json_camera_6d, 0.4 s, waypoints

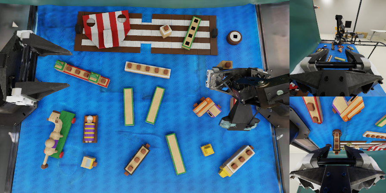R 243 -67 595, 1 -30 95, -100 -2 0, 57. L -175 -59 421, 100 0 3, 0 97 -23, 62. Camera 678, 0 -20 -98
{"right": {"position": [0.243, -0.067, 0.595], "rotation": [-0.022, 0.954, 0.298, -1.000, -0.024, 0.002], "gripper": 0.057}, "left": {"position": [-0.175, -0.059, 0.421], "rotation": [0.027, -0.231, -0.972, 0.004, 0.973, -0.231], "gripper": 0.062}}

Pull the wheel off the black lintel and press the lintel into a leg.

{"right": {"position": [0.244, -0.069, 0.601], "rotation": [-0.026, 0.952, 0.306, -1.000, -0.030, 0.008], "gripper": 0.057}, "left": {"position": [-0.175, -0.059, 0.420], "rotation": [0.026, -0.231, -0.973, 0.004, 0.973, -0.231], "gripper": 0.062}}
